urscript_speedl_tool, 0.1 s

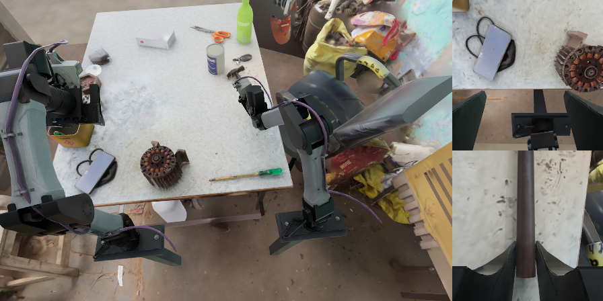R 103 830 708, -12 44 89, 85 -42 32, 20. L -403 539 396, -6 86 50, 100 3 7, 87. Camera 861, -1 87 49, 100 2 0

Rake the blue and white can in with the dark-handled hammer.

speedl(in_tool([0.015, -0.002, 0.022, -0.04, 0.02, -0.13]), a=5) # right
rq_move(255) # right
speedl(in_tool([0.000, 0.000, 0.000, 0.00, 0.00, 0.00]), a=5) # left
rq_move(0) # left
